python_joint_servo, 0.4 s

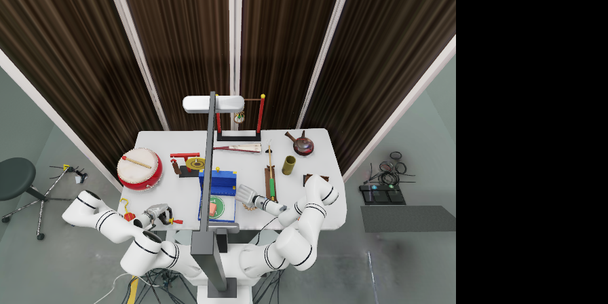R joints 56 -86 -9 -97 -68 51 -56, 334 -94 52, 1 2 -100, 45 89 3, 12, tips -8 97 110, -26 111 142, -23 74 84, -38 78 71, -54 82 61. L joints -36 -65 9 -117 36 45 20, 224 275 51, -35 -49 -80, 92 1 -40, 21, tips -6 95 113, 11 114 147, 15 79 82, 32 81 74, 49 84 68. Camera -158 -37 1309, 53 2 -85, 1 -100 -2
right.servo_j([0.980, -1.504, -0.159, -1.698, -1.185, 0.885, -0.981])
right.gripper.move(0.012)
right.move_thumb(-0.008, 0.097, 0.110)
right.move_index(-0.026, 0.111, 0.142)
right.move_middle(-0.023, 0.074, 0.084)
right.move_ring(-0.038, 0.078, 0.071)
right.move_little(-0.054, 0.082, 0.061)
left.servo_j([-0.623, -1.130, 0.153, -2.044, 0.625, 0.784, 0.353])
left.gripper.move(0.021)
left.move_thumb(-0.006, 0.095, 0.113)
left.move_index(0.011, 0.114, 0.147)
left.move_middle(0.015, 0.079, 0.082)
left.move_ring(0.032, 0.081, 0.074)
left.move_little(0.049, 0.084, 0.068)

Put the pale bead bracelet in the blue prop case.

right.servo_j([1.008, -1.524, -0.131, -1.884, -1.025, 0.955, -1.201])
right.gripper.move(0.000)
left.gripper.move(0.000)
